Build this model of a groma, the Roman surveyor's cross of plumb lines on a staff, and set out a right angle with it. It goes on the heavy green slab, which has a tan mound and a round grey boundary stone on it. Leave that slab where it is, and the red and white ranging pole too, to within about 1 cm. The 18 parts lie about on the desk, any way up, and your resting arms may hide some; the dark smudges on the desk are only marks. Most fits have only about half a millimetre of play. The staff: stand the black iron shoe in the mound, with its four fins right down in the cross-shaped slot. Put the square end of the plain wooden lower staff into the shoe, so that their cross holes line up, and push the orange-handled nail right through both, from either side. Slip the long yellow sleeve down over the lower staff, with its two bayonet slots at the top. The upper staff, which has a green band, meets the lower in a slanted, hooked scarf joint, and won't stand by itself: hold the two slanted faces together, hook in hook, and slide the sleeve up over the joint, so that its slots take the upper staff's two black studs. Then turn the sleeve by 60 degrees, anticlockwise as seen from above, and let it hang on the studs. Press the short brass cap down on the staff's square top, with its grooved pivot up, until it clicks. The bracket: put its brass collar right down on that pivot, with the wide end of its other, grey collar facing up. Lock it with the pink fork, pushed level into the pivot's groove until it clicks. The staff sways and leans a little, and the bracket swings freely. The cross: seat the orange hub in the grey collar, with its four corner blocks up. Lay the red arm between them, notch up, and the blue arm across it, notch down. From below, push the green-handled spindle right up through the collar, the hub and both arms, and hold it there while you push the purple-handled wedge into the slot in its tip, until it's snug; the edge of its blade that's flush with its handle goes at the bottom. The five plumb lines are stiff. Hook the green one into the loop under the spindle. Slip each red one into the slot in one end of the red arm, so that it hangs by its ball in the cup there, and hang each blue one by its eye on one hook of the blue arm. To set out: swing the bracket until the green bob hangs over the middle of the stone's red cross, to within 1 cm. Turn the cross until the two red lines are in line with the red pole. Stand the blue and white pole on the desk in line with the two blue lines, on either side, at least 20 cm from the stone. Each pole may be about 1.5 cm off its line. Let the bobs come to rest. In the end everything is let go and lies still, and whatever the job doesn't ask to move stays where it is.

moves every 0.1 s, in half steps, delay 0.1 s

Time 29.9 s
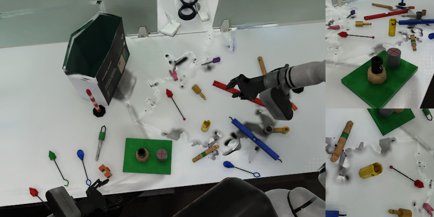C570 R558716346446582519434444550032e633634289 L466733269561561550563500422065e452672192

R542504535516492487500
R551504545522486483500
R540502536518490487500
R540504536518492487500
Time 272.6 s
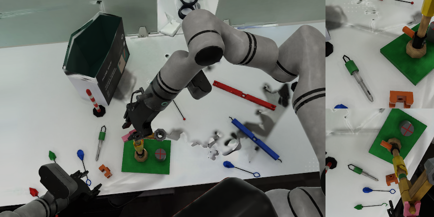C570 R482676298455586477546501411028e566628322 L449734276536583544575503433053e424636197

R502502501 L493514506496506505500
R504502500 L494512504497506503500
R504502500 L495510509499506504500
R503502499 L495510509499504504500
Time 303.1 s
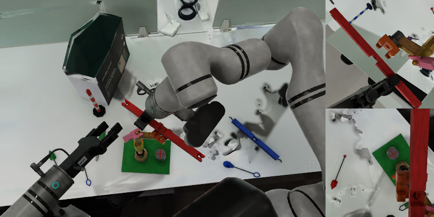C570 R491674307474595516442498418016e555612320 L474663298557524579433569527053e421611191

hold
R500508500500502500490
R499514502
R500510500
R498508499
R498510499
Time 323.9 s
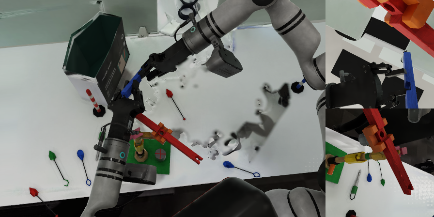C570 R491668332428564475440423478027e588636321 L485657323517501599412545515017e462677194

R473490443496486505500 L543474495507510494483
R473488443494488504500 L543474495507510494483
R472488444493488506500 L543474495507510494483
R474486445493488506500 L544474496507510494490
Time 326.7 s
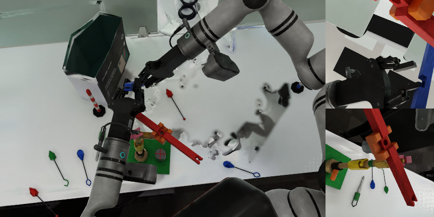C570 R490670327431566472439425475026e585636321 L485655323517499599412544516023e462677194

R480478473495494509500 L540488496502508494490
R480478475495494509500 L540488496502510494490
R480478475495494509500 L538488495502510494490
R480478475496494509500 L538490495502510494490
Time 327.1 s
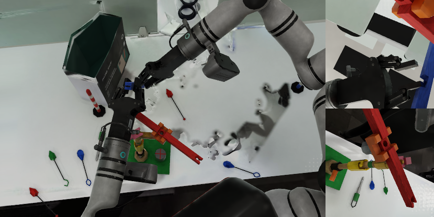C570 R490670327431566471439425475026e585636321 L485655323517498599412545516023e462677194

R480478475496496509500 L538490495502510494490
R480478475495496509500 L538490495502508494490
R480480475495494509500 L540490496502508494490
R479480477496494509500 L540490496502510494490
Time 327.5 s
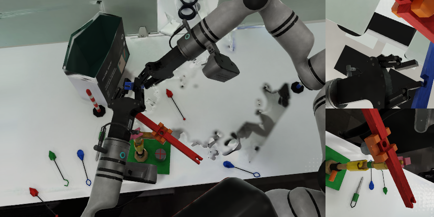C570 R490670327430566471439425475026e585636321 L485654323517498599412545516023e462677194

R479478477497494507500 L537490497501510496490
R479478477497496507500 L537490497501510496490
R479478477496496509500 L538488495500508494490
R479476477496494509500 L538488495500508494490
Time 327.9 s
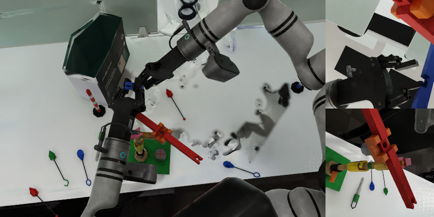C570 R490670327431566471439425475026e585636321 L486655323517498598412544516023e462677194

R478476479496494509500 L537488497502510494490
R478476479496496509500 L536488496502510494490
R478476479496496509500 L536488496503508493490
R478476479496496509500 L536488496503508493490
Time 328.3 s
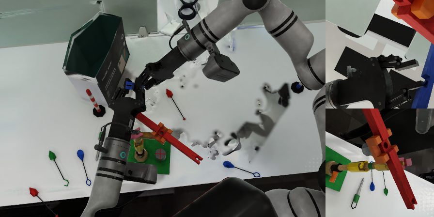C570 R490670326431566470439425475026e585636321 L486655323518498598412544516023e462677194

R478476479496496509500 L536488496502508494490
R478476479496496509500 L538490495502508494490
R478476479496496509500 L538490495502508494490
R478476479496496509500 L538490495502510494490
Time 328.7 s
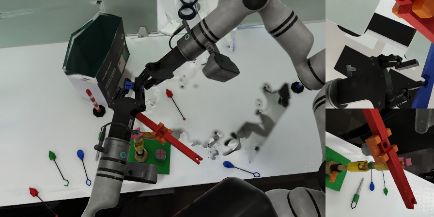C570 R490670326431566471439425475026e585636321 L486654323517498599412545516023e462677194

R478476479496496509500 L538490495502510494490
R480478480496496509500 L537490497501510496490
R480478480496496509500 L537490497500510496490
R478478479496496509500 L538490495500508494490
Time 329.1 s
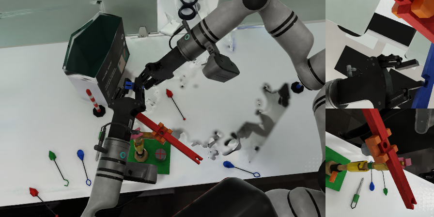C570 R490670326431566471439425475026e585636321 L486654323517498598412544516023e462677194

R478476479496494509500 L536490495502508494490
R478476479496496509500 L536490496502508494490
R478476479496496509500 L537490497502510494490
R478478479496496509500 L538490495502510494490
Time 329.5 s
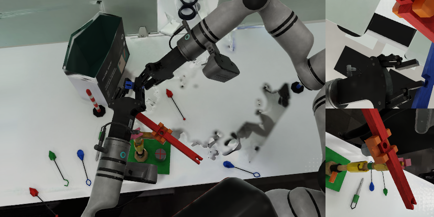C570 R490670326431566470439425475026e585636321 L486654323517498598412545516023e462677194

R480478480496496509500 L538490495502508494490
R480478480497496507500 L538490495502508494490
R478478479497496507500 L538490495502510494490
R478476479496496509500 L538490495501510496490
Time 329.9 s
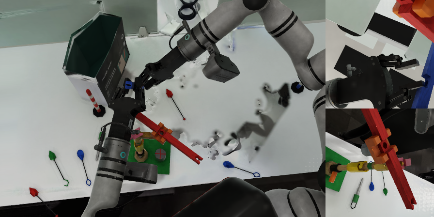C570 R490670326431566470439425475026e585636321 L486654323517498598412545516023e462677194

R480478480496494509500 L537492497500508496490
R480478480496496509500 L537492497500508494490
R477476481496496509500 L537490497502508494490
R477476481496496509500 L536488496502510494490
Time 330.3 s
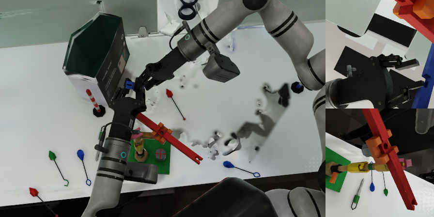C570 R490670326431566470439425475026e585636321 L486655323517498598412545516023e462677194

R477476481496496509500 L536490496502510494490
R477476481496496509500 L536490496502508494490
R477476481496496509500 L536490496502508494490
R477476481496496509500 L536490496502508494490
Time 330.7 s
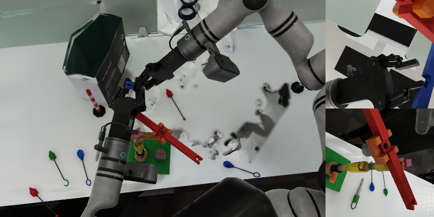C570 R490670326431566470439425475026e585636321 L486654323517498598412545516023e462677194

R477476481496496509500 L536490495502508494490
R477476481496496509500 L536490495502508494490
R477476481496496509500 L537490497502510494490
R477476481496496509500 L522492476501510498490
R477476481496496509500 L506492455500510500490
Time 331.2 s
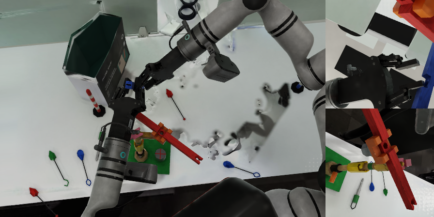C570 R490670326431565470440424475026e585636321 L485654322518497598412545517023e460676193

R481480488497498507500 L503498458492514514490
R485486499 L502506471487516527490
R492492499 L494504483488514536482
L483508489488510538487
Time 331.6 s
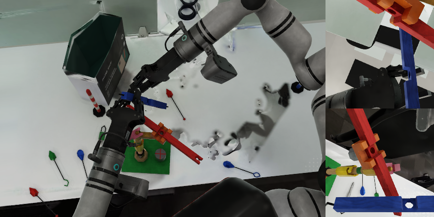C570 R487667323429562467443422475030e584636321 L487654315527505596410535524013e447668190

L488504491490512537487
L491502490490514537487
L496502488490514537490
L501498487490514537490
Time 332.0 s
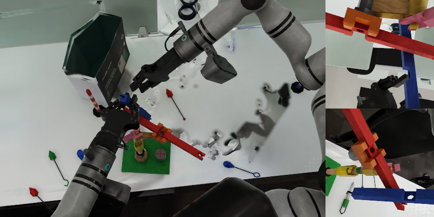C570 R487667323429562467443422475030e584636321 L485655313533519593406517530013e433654193

L505496487490516537490
L509496486493518536490
L515496484495520535490
L516496485495522535490
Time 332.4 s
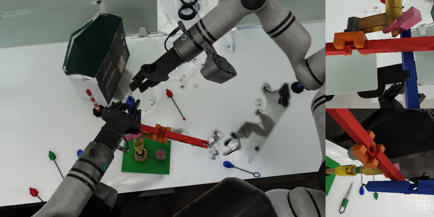C570 R487667323429562467444421475030e584636321 L488655310538535586410493542013e423633199

L516494487499524532490
L515494489499524530490
L516496487503524527490
L519494490505526526490
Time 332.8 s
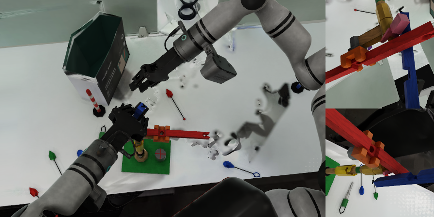C570 R487667323429562467444421475030e584636321 L492655306544546577423475559013e421614202

L514498490506526524490
L514496490509528521490
L512502492511528517490
L512508492510526514490
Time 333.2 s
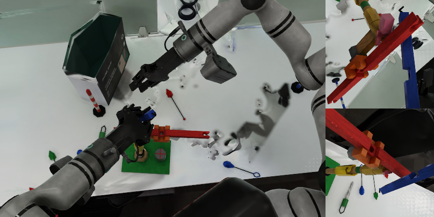C570 R487667323429562467444421475030e584636321 L496655303552549570445457571013e422607204

L512512490511526511490
L511514489513528511490
L507516488515528510490
L507514488518528509490
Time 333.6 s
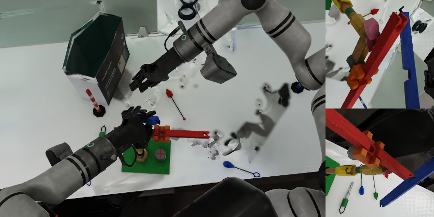C570 R487667323429562467444421475030e584636321 L498657301560548563467443575013e422617204

L504516489519526507490
L502516488521526506490
L501518487522524504490
L500516489522524504490
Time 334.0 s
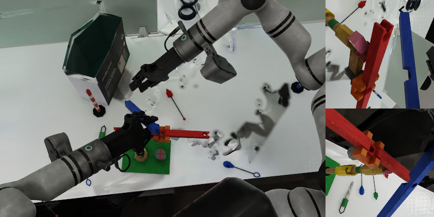C570 R487667323429562467444421475030e584636321 L499660299569543558487428568013e423632203

L501516487525524503490
L501514485527522502490
L500514483526520499490
L497512484528518500490
